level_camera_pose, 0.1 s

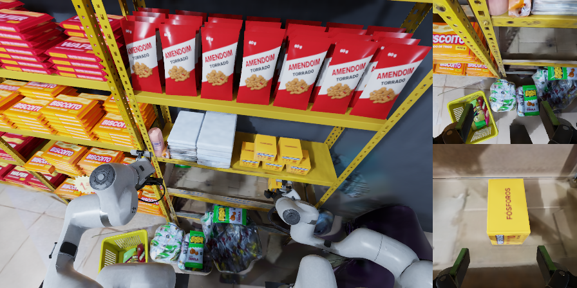R 390 1051 553, 13 69 71, 99 -2 -16, 91. L -274 743 435, 4 87 49, 100 1 -8, 90. Camera 1146, 2 75 66, 100 -3 0
R598763388513569571599498484091 L432686359504587549600501492090

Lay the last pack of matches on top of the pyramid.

R600767391512570571599500484091 L431686359
